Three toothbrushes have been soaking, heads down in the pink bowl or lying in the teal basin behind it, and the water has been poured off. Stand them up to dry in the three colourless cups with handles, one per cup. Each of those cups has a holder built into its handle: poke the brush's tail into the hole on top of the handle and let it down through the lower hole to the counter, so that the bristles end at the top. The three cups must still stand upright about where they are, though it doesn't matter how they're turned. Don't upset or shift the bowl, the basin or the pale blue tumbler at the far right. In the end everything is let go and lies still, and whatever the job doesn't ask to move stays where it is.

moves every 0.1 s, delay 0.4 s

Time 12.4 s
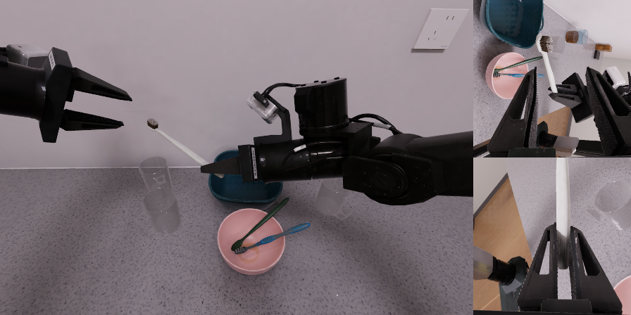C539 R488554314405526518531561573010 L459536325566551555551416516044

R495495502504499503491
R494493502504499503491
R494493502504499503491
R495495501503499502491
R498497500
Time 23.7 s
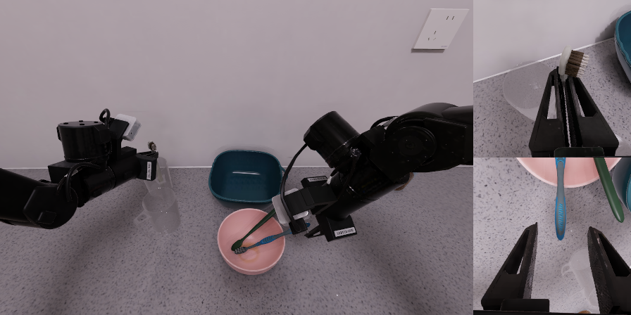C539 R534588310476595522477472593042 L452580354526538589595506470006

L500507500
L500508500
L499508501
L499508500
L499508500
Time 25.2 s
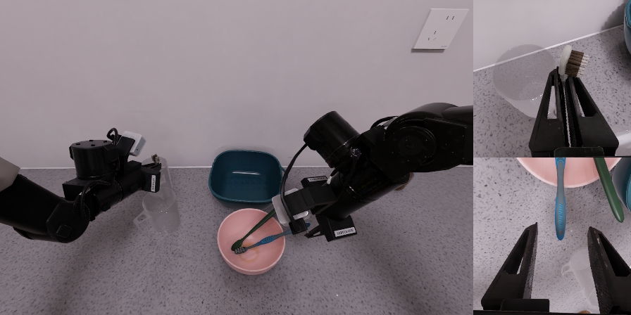C539 R534588310476595522477472593042 L451590355526539589595506470006

R500511504 L500500500500500500537
R499519505 L498498495500500500528
R497523506 L497496490500500500508
R499518504 L497495492
R500514503 L498492491
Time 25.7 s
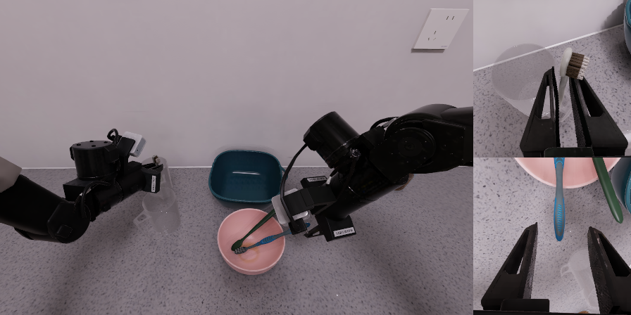C539 R534588311476594523476471593042 L452590355526538589595506469034

R500511503 L497493489
R500510503 L497493487
R500509502 L497494490
R501508502 L498495492
R501507502499500500482 L498495493
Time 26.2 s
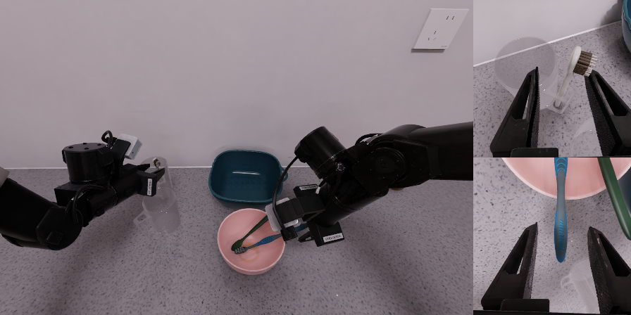C539 R532595313476594523476471593042 L450588350526539588595505469042

R501507502499500500482 L498495493
R501508502499501500489 L498495493
R500507502 L498496494
R501505501499501500476 L499497496
R501503501499500500476 L500498499
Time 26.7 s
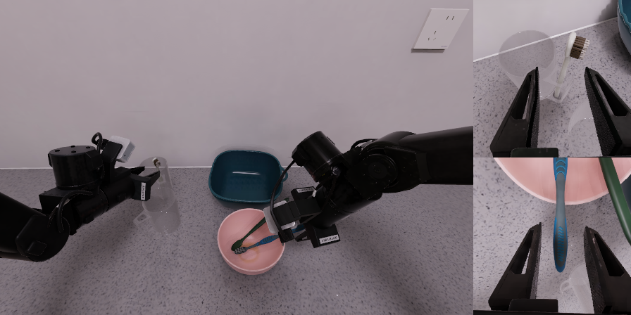C539 R532598314476594523476472593025 L449587346526539588595505469042

R501502501499500500488
R501502501499501500490
R502502501499501500490
R502502500500500500490
R501502500
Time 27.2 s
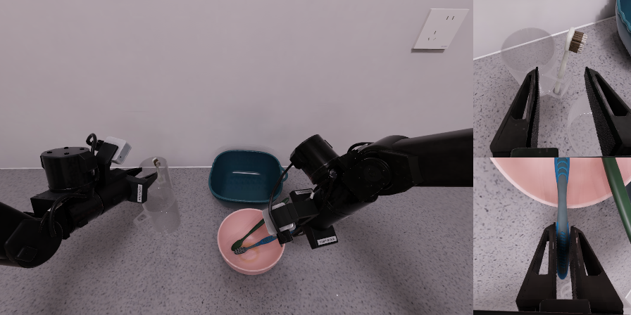C539 R532599314476594522476472593011 L448586345526539588595505469042

hold
hold
hold
R502495500 L501498499499500499500
R503490500 L502496498499500498500
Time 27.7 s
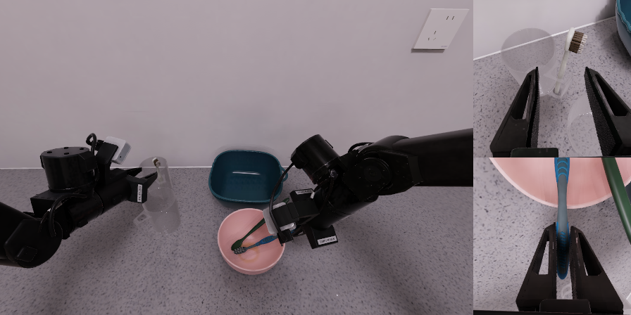C539 R532600314475594522476472593011 L448586345526539588595505469042

R506477501 L504492496500499495500
R508467502 L505489495500499492500
R507459505 L507487492499499490500
R505458506501500503490 L510484491499499488500
R493467509500499508490 L511483489499499487500
R484475514499499512490 L511483489499500487500
R474484517498499516490 L511483489498500487500
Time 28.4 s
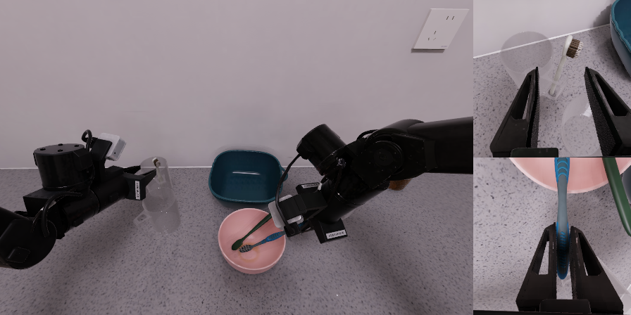C539 R535591314477595520476474594011 L449582343528537589596496472042

R469493519496499517490 L511483490498499487500
R479498514497499511490 L508489493499500492500
R478498514497499512490 L508490492499500492500
R472494515496498517490 L509488491498499488500
R479494513499499512490 L507490493499500492500
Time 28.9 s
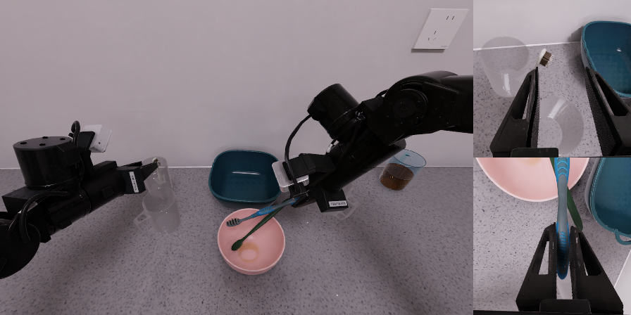C539 R526580320457589517480472594011 L454573338534532589593473474042

R480496513498499512490 L507488493500500492500
R473492514496498517490 L509487491498499488500
R469490518496498520490 L511483489498500487500
R470493517496499519490 L511481489499500487500
R472493515496498519490 L511482489499499487500
